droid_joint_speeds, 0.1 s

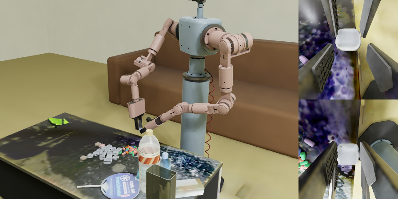R joints -56 98 49 -52 25 81 89, 388 -57 79, -5 14 -99, -80 -60 -4, 32. L joints -78 -97 143 -78 17 26 -4, 363 -26 66, 46 -62 -63, -80 -59 0, 45. Camera 939 1679 943, -32 -88 -34, -94 34 0

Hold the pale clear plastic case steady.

[0.00, 0.00, 0.00, 0.00, 0.00, 0.00, 0.00, 0.66, -0.01, 0.00, 0.00, 0.04, -0.01, -0.03, 0.01, 0.46]
